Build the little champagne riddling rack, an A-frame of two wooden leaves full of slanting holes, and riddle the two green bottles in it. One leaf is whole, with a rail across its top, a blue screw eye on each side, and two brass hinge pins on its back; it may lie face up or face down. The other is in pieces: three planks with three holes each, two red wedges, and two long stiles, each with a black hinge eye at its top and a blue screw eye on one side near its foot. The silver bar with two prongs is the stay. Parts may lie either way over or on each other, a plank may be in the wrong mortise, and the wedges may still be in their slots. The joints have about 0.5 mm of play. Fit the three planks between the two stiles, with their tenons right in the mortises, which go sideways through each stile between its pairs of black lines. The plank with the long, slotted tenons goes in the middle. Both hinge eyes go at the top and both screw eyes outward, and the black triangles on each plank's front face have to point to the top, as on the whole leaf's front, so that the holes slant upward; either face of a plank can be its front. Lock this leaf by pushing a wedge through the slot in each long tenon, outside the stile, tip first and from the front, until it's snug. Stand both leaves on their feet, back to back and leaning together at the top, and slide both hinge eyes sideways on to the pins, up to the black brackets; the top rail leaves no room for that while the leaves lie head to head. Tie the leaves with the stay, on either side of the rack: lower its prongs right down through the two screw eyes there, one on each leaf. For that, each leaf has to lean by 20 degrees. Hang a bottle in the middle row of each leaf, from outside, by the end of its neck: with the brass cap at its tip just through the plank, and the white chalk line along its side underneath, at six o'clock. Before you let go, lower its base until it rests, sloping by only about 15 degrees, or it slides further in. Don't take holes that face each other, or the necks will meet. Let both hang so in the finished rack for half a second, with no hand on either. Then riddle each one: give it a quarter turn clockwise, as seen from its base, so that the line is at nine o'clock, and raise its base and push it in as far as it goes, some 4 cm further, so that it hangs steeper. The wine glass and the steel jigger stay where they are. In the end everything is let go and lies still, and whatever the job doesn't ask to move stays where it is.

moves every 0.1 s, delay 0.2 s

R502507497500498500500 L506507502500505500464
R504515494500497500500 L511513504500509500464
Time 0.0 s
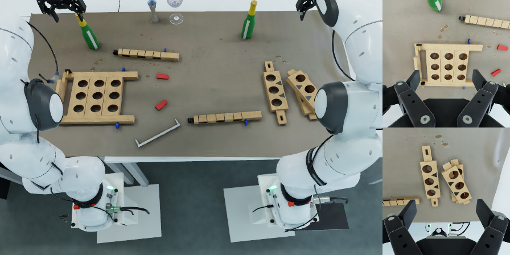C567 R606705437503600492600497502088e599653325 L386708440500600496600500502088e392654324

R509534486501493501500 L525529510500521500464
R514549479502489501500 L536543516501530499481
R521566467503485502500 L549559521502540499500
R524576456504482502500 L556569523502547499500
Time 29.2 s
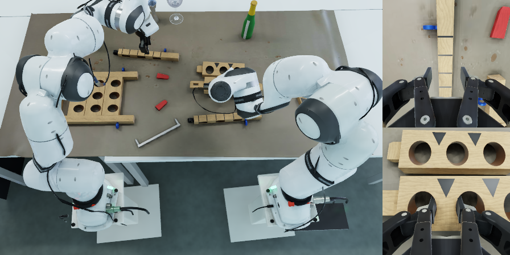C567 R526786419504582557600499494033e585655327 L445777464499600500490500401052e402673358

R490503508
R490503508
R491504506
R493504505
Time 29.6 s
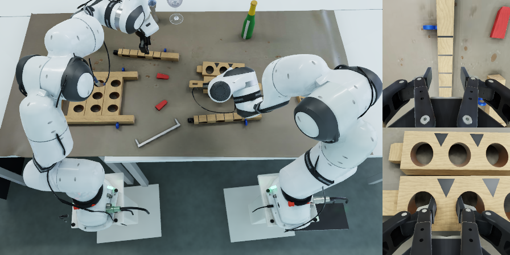C567 R525786420504582558600500494033e584655328 L445777464499600500490500401052e402673358

R497503503
R500501502
hold
R502498499
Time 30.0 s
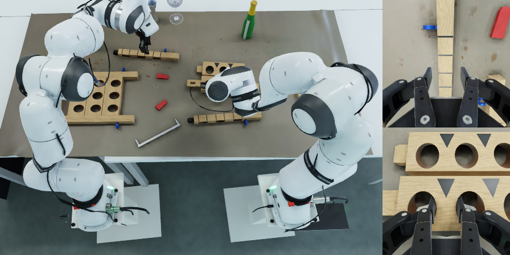C567 R523787421503582557600501493033e583656331 L445777464499600500490500401052e402673358

R502498499
R501498499
R501498499
R501498499
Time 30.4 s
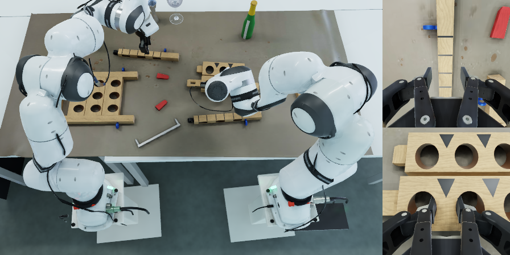C567 R523787422504581558600500493033e583656331 L445777464499600500490500401052e402673358

R501498499
R502498499
R502498499
R502498499
R502498499
R502498499
R502498499
R502498499
R502499499
R502500498
R502500498
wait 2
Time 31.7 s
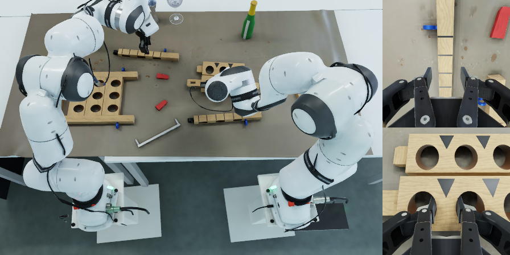C567 R523787421504581558600500493033e583656330 L445777464499600500490500401052e402673358

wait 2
R500502501
R500502501
R500504502
R500506503
R500508505
R500510507
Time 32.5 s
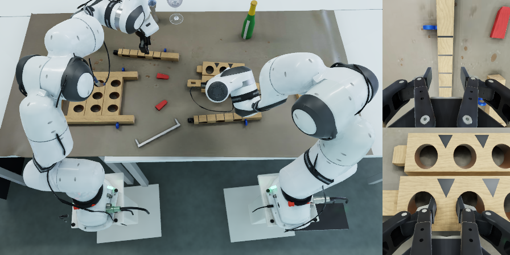C567 R523787421504581558600500493033e584656330 L445777464499600500490500401052e402673358

R500511508
R499511509
R498511509
R497511509
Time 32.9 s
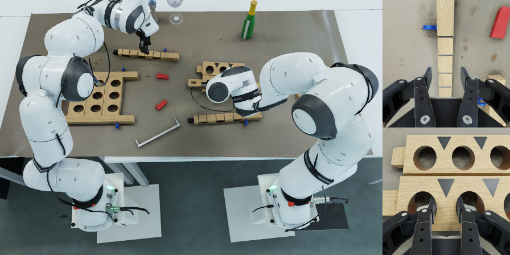C567 R524787422504581559600500493033e584656330 L445777464499600500490500401052e402673358

R496511508
R496510508
R495510508
R495510508
R495509507
